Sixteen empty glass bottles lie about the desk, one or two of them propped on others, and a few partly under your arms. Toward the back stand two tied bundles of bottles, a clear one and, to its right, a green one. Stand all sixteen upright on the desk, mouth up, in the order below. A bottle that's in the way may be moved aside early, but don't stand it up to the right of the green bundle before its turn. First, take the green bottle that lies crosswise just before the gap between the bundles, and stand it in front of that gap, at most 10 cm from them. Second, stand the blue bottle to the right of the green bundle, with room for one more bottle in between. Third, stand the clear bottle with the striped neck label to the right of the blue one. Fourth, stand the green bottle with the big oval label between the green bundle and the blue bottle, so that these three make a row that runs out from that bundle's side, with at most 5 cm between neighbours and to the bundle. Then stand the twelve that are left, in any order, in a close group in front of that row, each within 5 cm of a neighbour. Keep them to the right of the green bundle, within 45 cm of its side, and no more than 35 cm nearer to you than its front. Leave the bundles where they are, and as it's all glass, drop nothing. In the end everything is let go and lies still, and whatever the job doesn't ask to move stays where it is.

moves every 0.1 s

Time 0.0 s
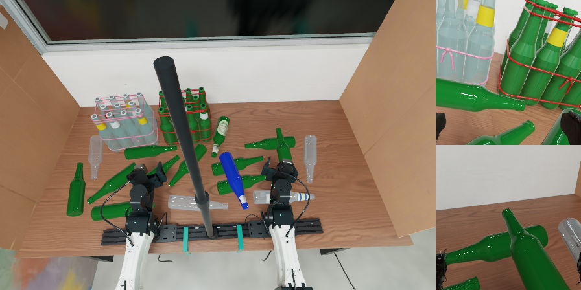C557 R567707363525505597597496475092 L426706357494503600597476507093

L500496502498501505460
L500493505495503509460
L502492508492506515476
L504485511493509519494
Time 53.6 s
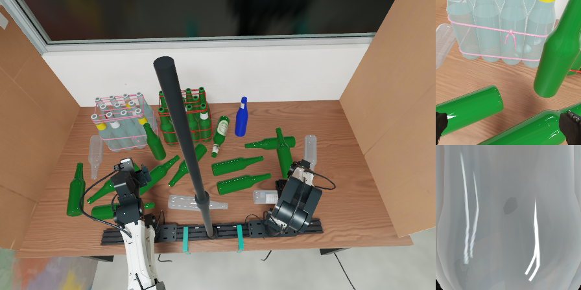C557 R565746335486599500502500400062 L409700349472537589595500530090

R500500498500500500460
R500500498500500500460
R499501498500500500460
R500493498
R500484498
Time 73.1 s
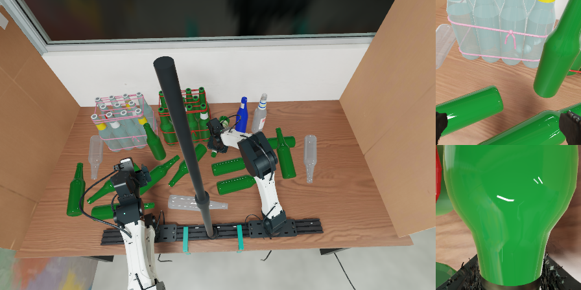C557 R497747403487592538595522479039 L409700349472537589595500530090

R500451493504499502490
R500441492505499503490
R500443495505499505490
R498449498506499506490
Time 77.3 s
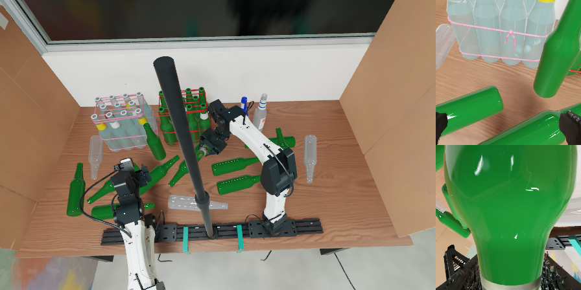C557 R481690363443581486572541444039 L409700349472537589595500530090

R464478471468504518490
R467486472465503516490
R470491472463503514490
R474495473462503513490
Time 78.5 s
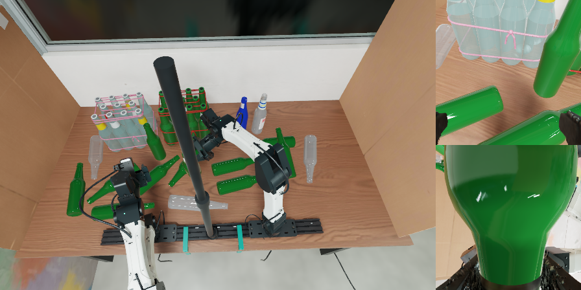C557 R466686353423546456556517419039 L409700349472537589595500530090

R498518486478498503490
R499520487480499502490
R500521488480499502490
R501521488480499502490
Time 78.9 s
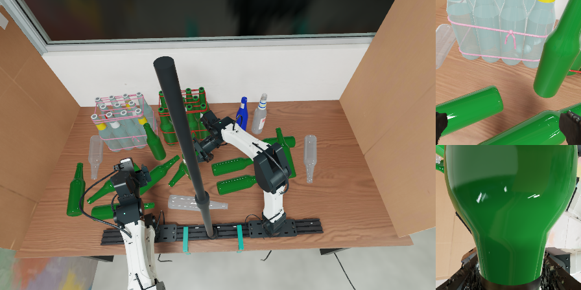C557 R466688353422544455556515418039 L409700349472537589595500530090

R501520488481499502490
R500520488481498502490
R501517488481498501490
R501515487481498502490
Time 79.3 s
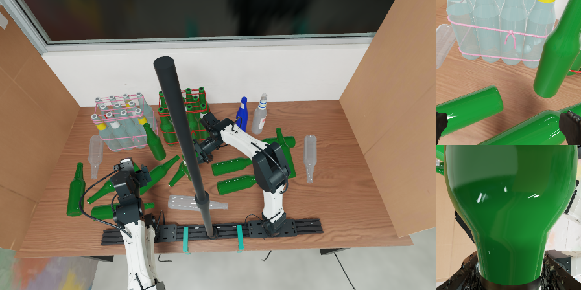C557 R465691353422544455556514418039 L409700349472537589595500530090

R501513487482498502490
R501512487482498502490
R501512487482498502490
R501512487482498502490
R501509489485499502490
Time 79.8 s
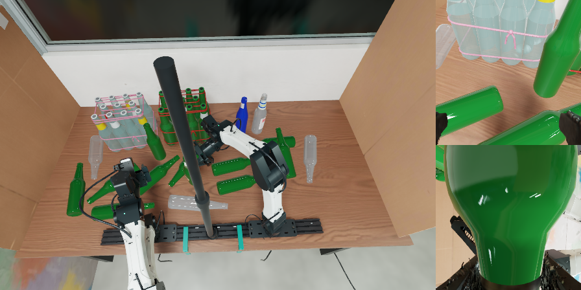C557 R466694352423542451556506418039 L409700349472537589595500530090

R500501492489499504490
R499493495493499505490
R498492497495499505490
R499495499497500503490
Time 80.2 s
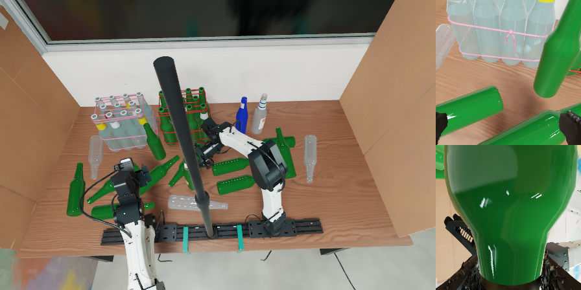C557 R466694350423536448557503418039 L409700349472537589595500530090

R499497500
hold
hold
hold
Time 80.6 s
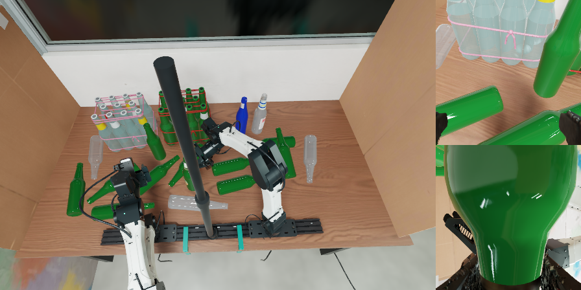C557 R466693350422534447557502418039 L409700349472537589595500530090

hold
R501505500
R501509500
R501511500
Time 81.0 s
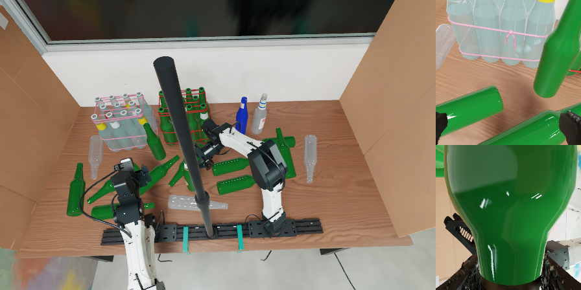C557 R466695350422534448556502418039 L409700349472537589595500530090

R500509500
R500509500
R500510500
R500512500
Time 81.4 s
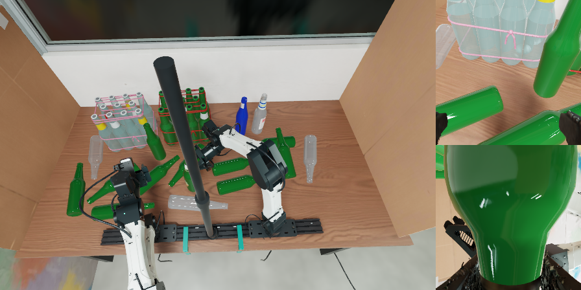C557 R466697350422534448556503417039 L409700349472537589595500530090

R500512501
R500509501
R500507500
R500507500
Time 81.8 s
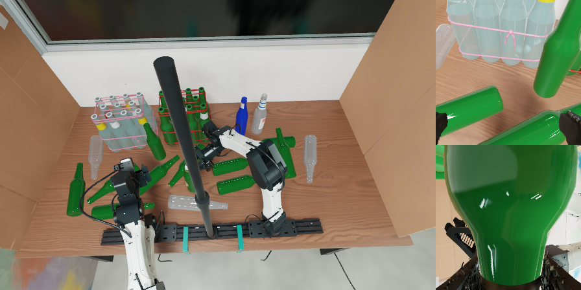C557 R466698350422534448556503417039 L409700349472537589595500530090

R500507500
R500507500
R500507500
R500507500
R500507500
R500507500
R500507500
R500507500
R500507500
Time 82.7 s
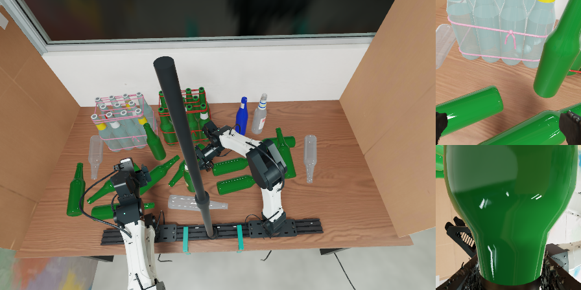C557 R466698350421533448556503417039 L409700349472537589595500530090

R500506500
R500506500
R501506500
R501506501501500497540
R501506501501500497540
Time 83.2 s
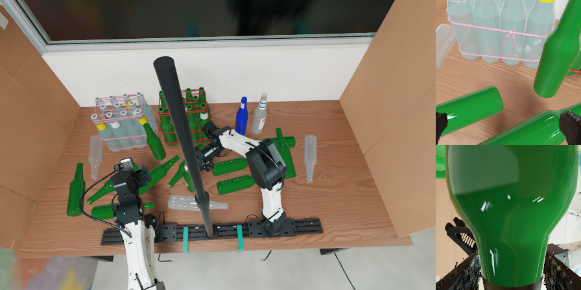C557 R466699351422534447556502417061 L409700349472537589595500530090

R501505501501500498540
R501495500501500500515
R500490499501500502510
R499490499
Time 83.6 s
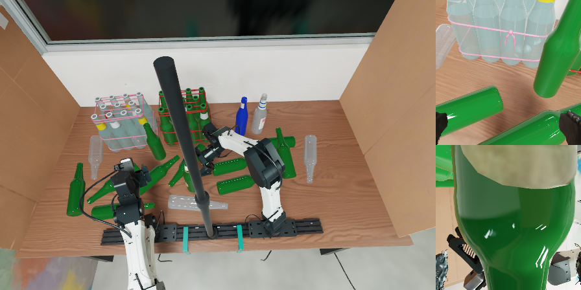C557 R466702351423536447556500417091 L409700349472537589595500530090

R500490499
R500491499
R500491500
R504482506502500503500
R508475512503501503500
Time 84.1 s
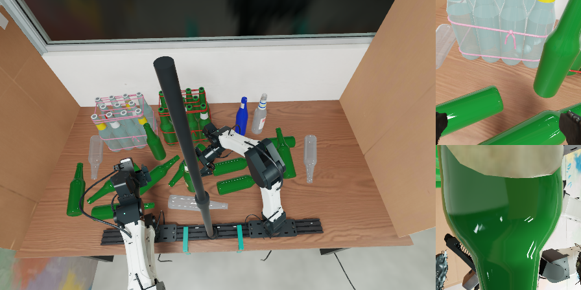C557 R467700350423536446556497418091 L409700349472537589595500530090

R514468520506501505500
R519464525508500506500
R523466525510499506500
R522471527513498507500
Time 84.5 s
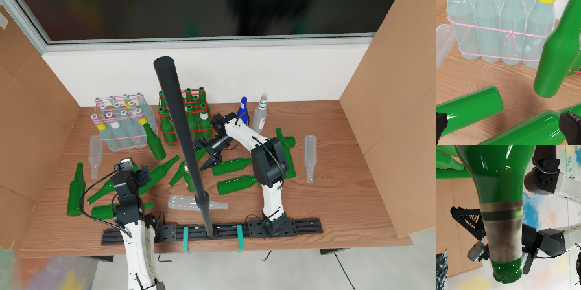C557 R475687355422535448555497416091 L409700349472537589595500530090

R521480521519497507500
R519485514526495506500
R518495506529493503500
R518499500532492500500
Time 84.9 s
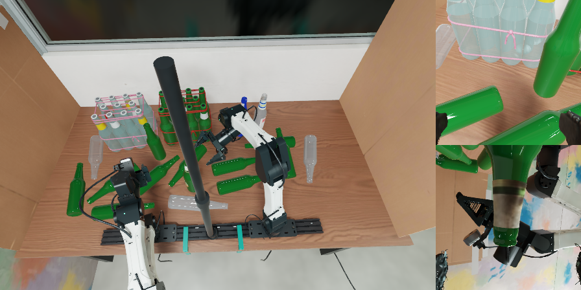C557 R481683357422541452557516420091 L409700349472537589595500530090

R514501496532492499500
R512507493530492498500
R509512491527492497500
R507514491526492496500
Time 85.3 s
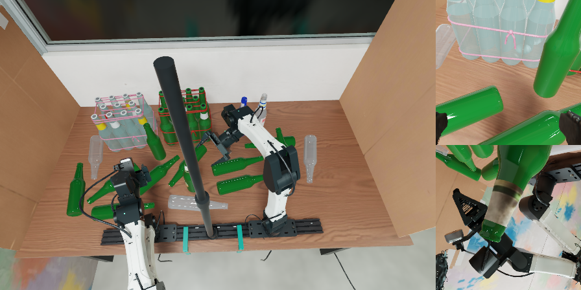C557 R485683354424553463562541433091 L409700349472537589595500530090

R507514491526492496500
R507514492526492496500
R507514493526492496500
R507515494527493496500
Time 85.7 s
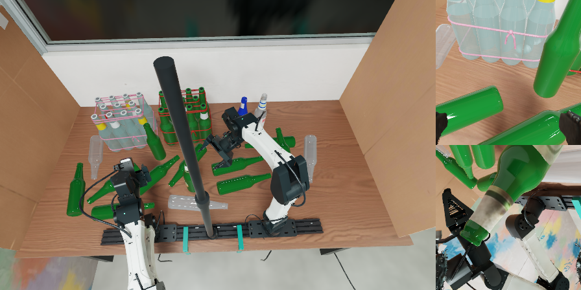C557 R487687351426562474566558451091 L409700349472537589595500530090

R506515494527493495500
R506515494526494495500
R506515495526494495500
R506516496526494495500
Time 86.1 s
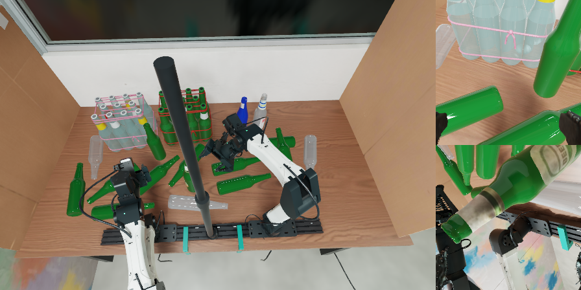C557 R489690348427567488568569474091 L409700349472537589595500530090

R505515497526494495500
R504515497526494495500
R503516498526495495500
R503516499527495494500
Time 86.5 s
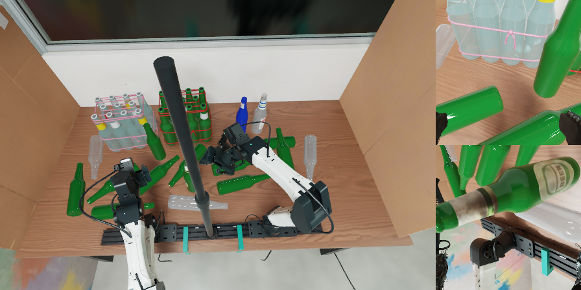C557 R490694346427568502568573499091 L409700349472537589595500530090

R503516500526496494500
R502516500527496494500
R501516501527496494500
R501516501527497494500
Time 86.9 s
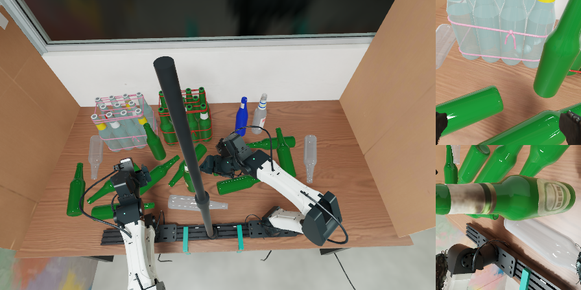C557 R489698344426565517568570524091 L409700349472537589595500530090

R501516503527497494500
R501516503527498494500
R500516503527498494500
R500516503527498494500
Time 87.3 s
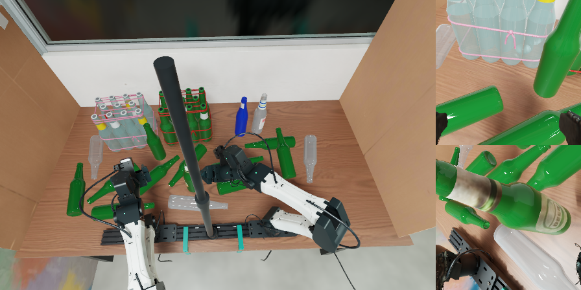C557 R488701343424558530565561546091 L409700349472537589595500530090

R500515503527499494500
R500515503527499493500
R500515503527499493500
R501514503528499493500
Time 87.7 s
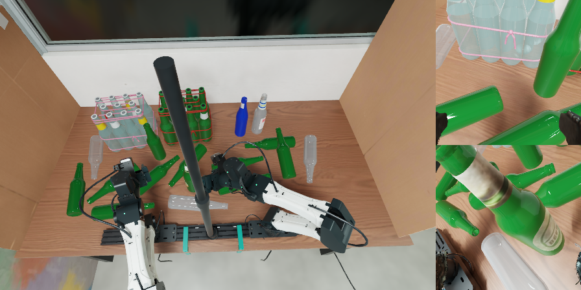C557 R486704342422547541561545564091 L409700349472537589595500530090

R501514502528500494500
R501513501528500494500
R502516502525501492500
R504517503521502491500
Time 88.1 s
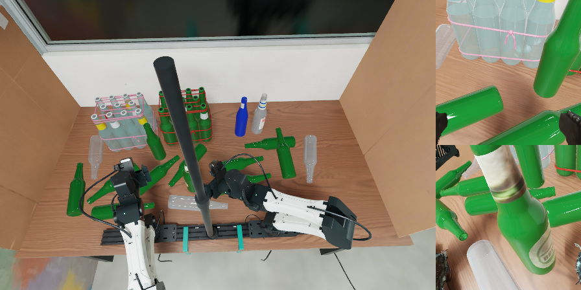C557 R485707342420536548558528576091 L409700349472537589595500530090

R504516504518502491500
R504514505514503492500
R503514503515502493500
R503515502516502493500
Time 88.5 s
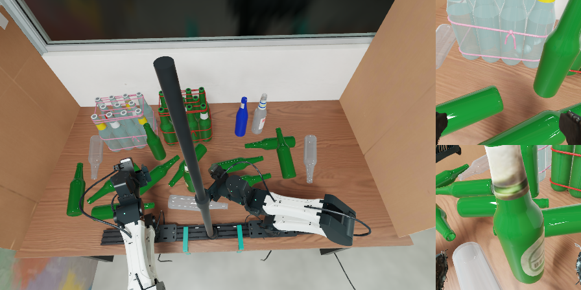C557 R485709342420528553558512581091 L409700349472537589595500530090

R503517500517502492500
R504516502512502492500
R504513504507503492500
R504509505504503494500
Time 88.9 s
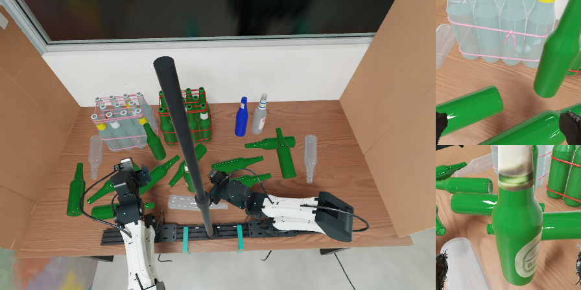C557 R485711342421525555557501582091 L409700349472537589595500530090

R502507504502503496500
R502507503501503497500
R502507503501503497500
R502505502501502498500
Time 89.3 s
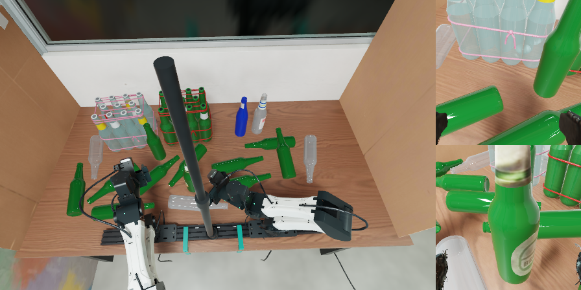C557 R486712342422526557559498581091 L409700349472537589595500530090

R501503502
hold
hold
hold
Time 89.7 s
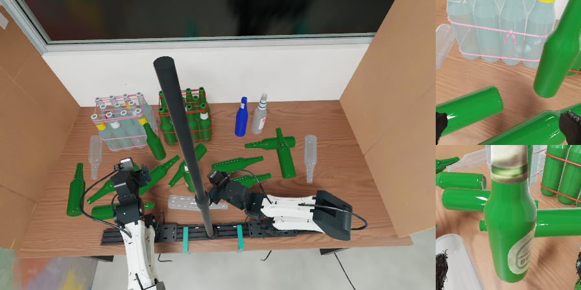C557 R486713343423526558559497580091 L409700349472537589595500530090

hold
R496513506499501499500
R492526512499502498500
R494530511498502496500
R489527514498501497500
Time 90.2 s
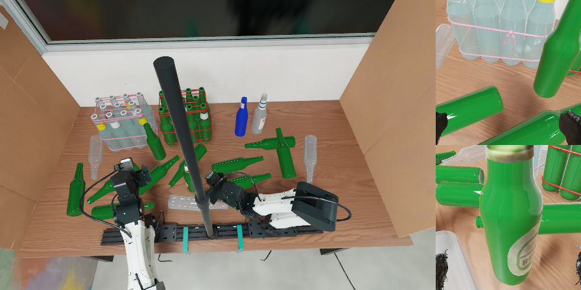C557 R483718345423527558560497580091 L409700349472537589595500530090

R479510518501500502500
R482507515
R479502515
R476495517501499504500
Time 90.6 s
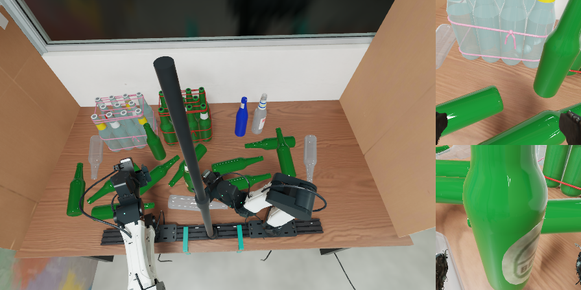C557 R479725349425528560561496579091 L409700349472537589595500530090

R475498518501499504500
R483496513500499503500
R484494512500499503500
R484492512501499503500
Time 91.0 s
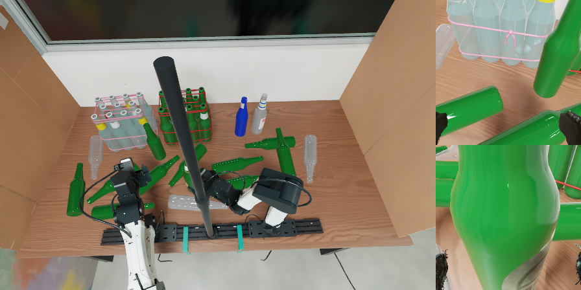C557 R474727352425528560561496579091 L409700349472537589595500530090

R483494513501499503500
R485493512501499503500
R485492512501499503500
R487490510501499504500
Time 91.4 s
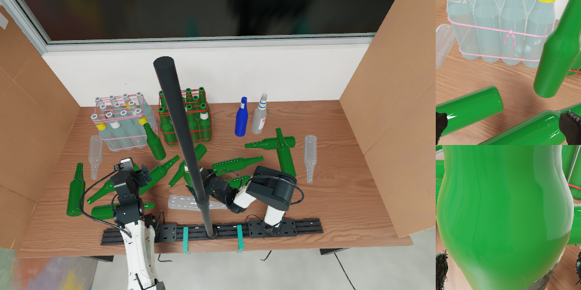C557 R472728354425528560561496579091 L409700349472537589595500530090

R487492507501498503500
R487493504501498503500
R487494503501497503500
R488492503501498503500
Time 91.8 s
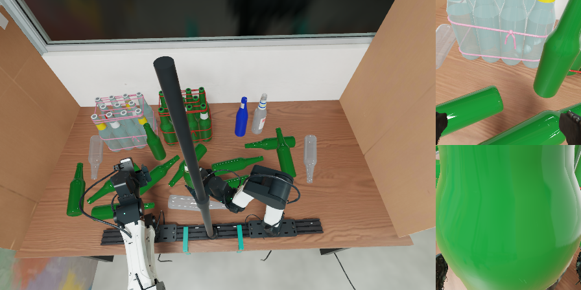C557 R471729354424528559561496579091 L409700349472537589595500530090

R489491504501498503500
R490490504501498503500
R491491505501498503500
R491491504500498503500
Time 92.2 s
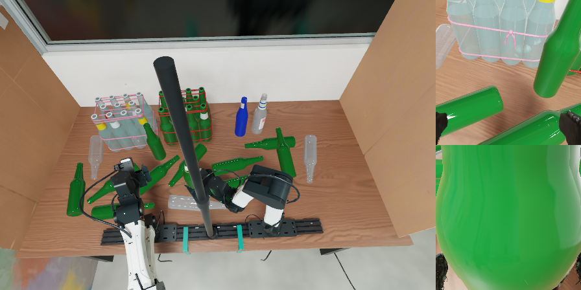C557 R470728354424527559560496580091 L409700349472537589595500530090

R490491504500499503500
R493493503
R497497502
hold
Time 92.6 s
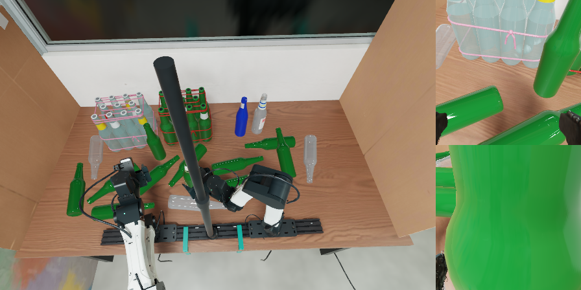C557 R468726355422525558559497581091 L409700349472537589595500530090

hold
hold
hold
hold
R500500501500500500460
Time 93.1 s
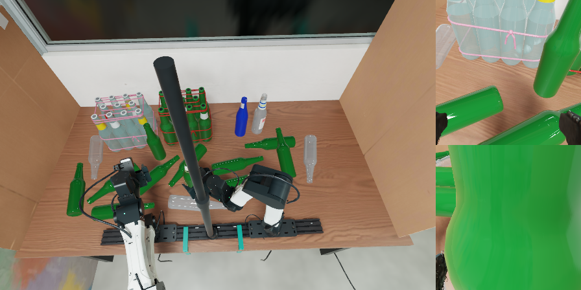C557 R468726355423526558559497581081 L409700349472537589595500530090

R500500501500500500460
R499500500500500500460
R499500499500499500460
R499500499500499500460
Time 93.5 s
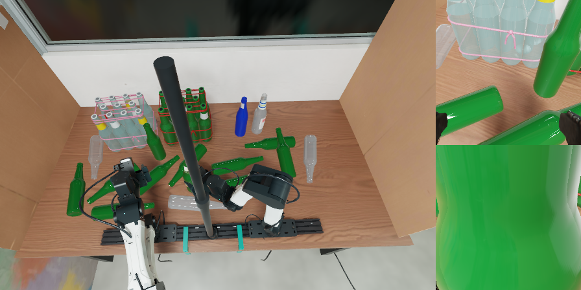C557 R468726355423526558560498580066 L409700349472537589595500530090

R499500499500499500460
R500493499
R501487498
R501478497
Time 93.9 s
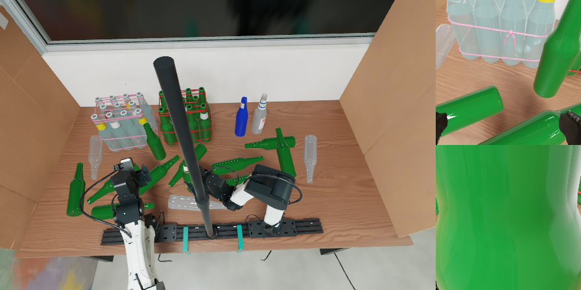C557 R468726355423528557559497581066 L409700349472537589595500530090

R501470497
R500460502503501504490
R499450507504502507490
R496451508506502509490
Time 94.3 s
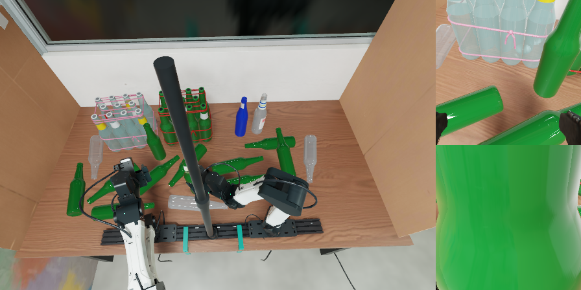C557 R471724353425536556558496581066 L409700349472537589595500530090

R494454509507502511490
R495464507506502509490
R497470506505502508490
R497470506505501508490
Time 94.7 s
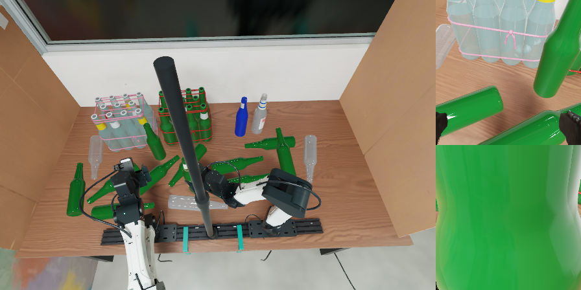C557 R470721354425534556559497581066 L409700349472537589595500530090

R496469506505501508490
R496472505505501508490
R497481503504501505490
R499492502
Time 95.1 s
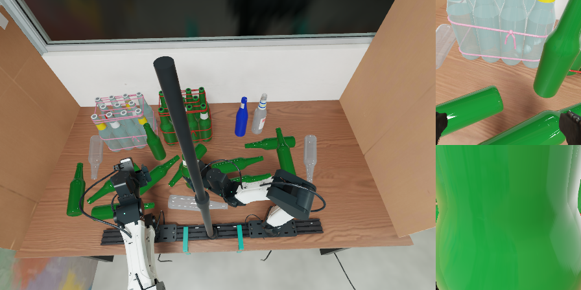C557 R468714355422526558559498581066 L409700349472537589595500530090

hold
hold
hold
hold
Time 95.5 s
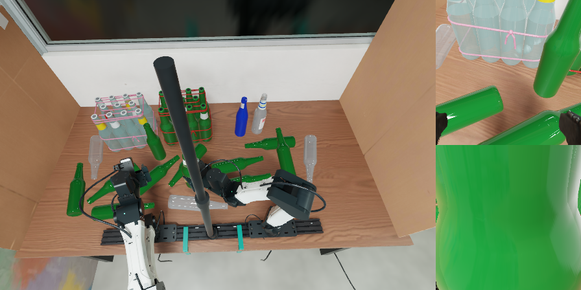C557 R469714356423526558560498580066 L409700349472537589595500530090

hold
hold
hold
hold
R505495509500503501490
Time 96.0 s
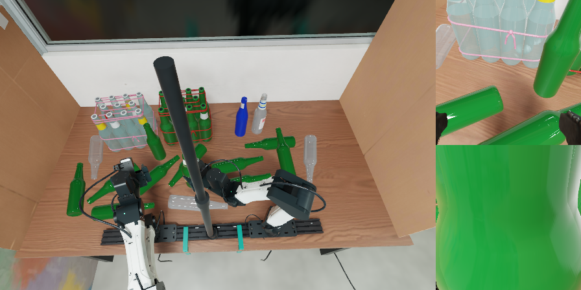C557 R469714356423526559560497580066 L409700349472537589595500530090

R510490518501506501490
R516485528501509502490
R518481533502510502490
R519481535502511502490
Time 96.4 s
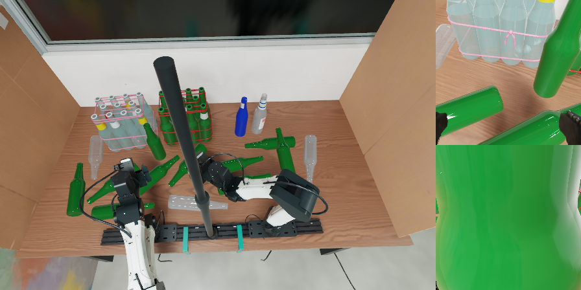C557 R473710365429525566567497574066 L409700349472537589595500530090

R519483535502511501490
R520486535501511501490
R521487536501511500490
R521489536501511500490
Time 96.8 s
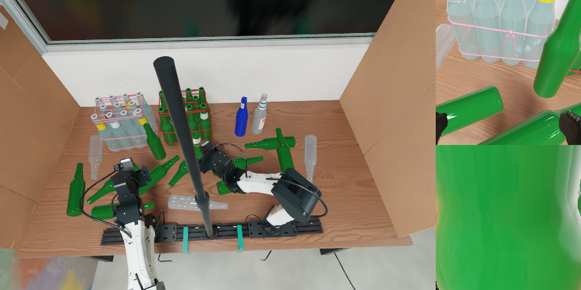C557 R480705377438524575576496564066 L409700349472537589595500530090

R522491535501511500490
R522496535500511499490
R523502535499511498490
R523507536498511497490
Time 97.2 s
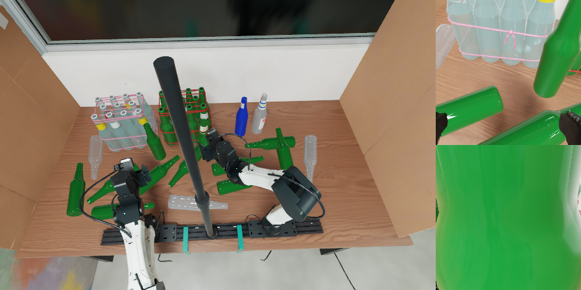C557 R487700388448522583584496554066 L409700349472537589595500530090

R524509535497511497490
R524510535497511497490
R524509535498511497490
R524510536498511497490
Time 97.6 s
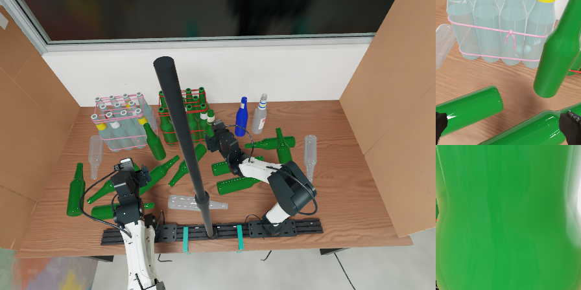C557 R495700400459523588590495543066 L409700349472537589595500530090

R524512536498511497490
R524514536498510497490
R524515536497510498490
R522516537498510498490
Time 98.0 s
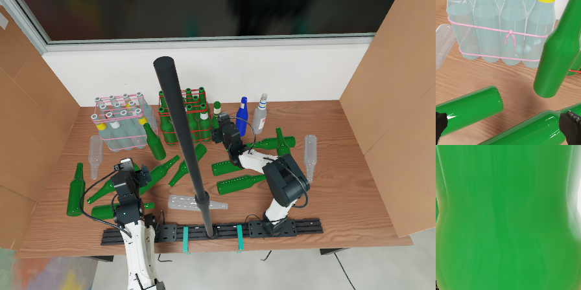C557 R501701410469524592594493534066 L409700349472537589595500530090

R521516537498511499490
R517520537498510500490
R515522538498510501490
R510526537498509503490
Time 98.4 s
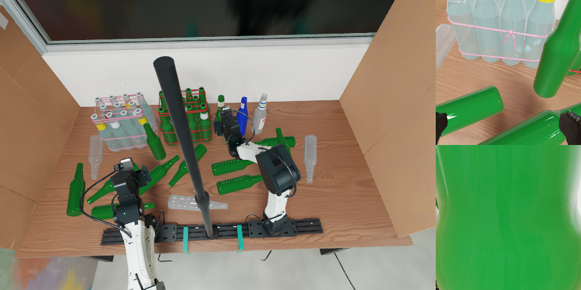C557 R507705424480525595597492523066 L409700349472537589595500530090

R506530536498508504490
R503537529498506505490
R502540521498505504490
R503534512497504503490
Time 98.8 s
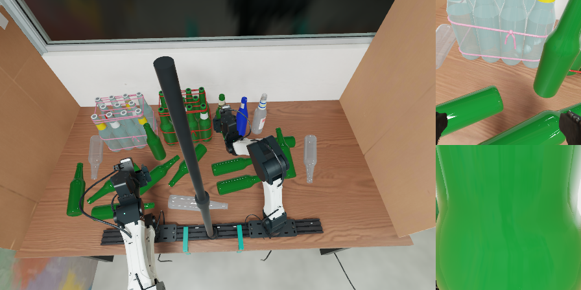C557 R507712432484524596598495518066 L409700349472537589595500530090

R503532507497503502490
R503526504499502503490
R503525503499502502490
R503528501497502501490
